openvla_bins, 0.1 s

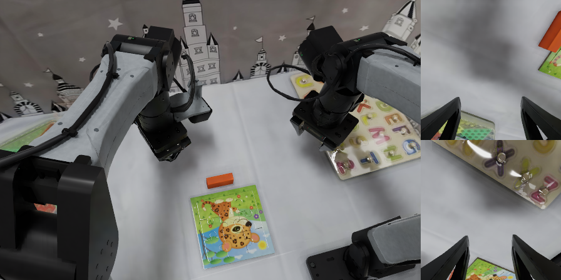R 209 -5 671, 0 45 90, 74 60 -30, 50. L -94 5 649, -1 46 89, 56 74 -38, 69. Camera 684, 0 -44 -90

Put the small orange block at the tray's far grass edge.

128 128 128 128 128 128 131 128 128 128 128 128 128 178
